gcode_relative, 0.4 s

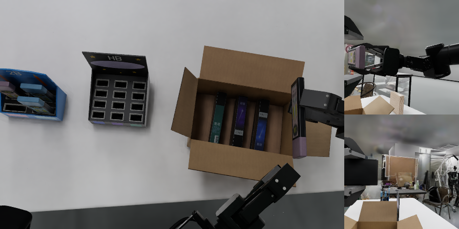R 473 -187 274, 31 95 0, 4 -1 -100, 46. L 360 -151 267, 67 -73 11, 5 -11 -99, 59. Camera 326 28 803, 24 -1 -97, 0 -100 0

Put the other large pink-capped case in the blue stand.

T1 G91 G1 X-0.1 Y-0.3 Z0.0 A0.0 B0.0 C0.0 S32.2
T2 G91 G1 X5.1 Y-5.2 Z0.4 A0.1 B0.2 C-0.5 S59.7
